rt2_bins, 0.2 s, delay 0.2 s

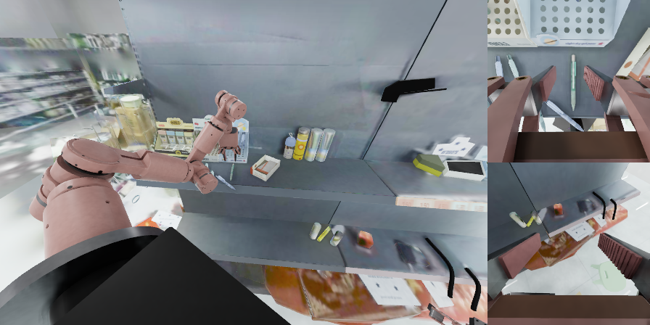R 566 -443 -216, 72 3 -69, 1 -100 -3, 81. L 574 476 67, 26 17 -95, 53 -85 -1, 43. Base. Head 34 34. Camera 48 29 529, 67 47 -58, 57 -82 0

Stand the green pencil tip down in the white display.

0 128 128 128 128 128 128 0 128 128 128 128 128 128 117 128 128 128 128 128
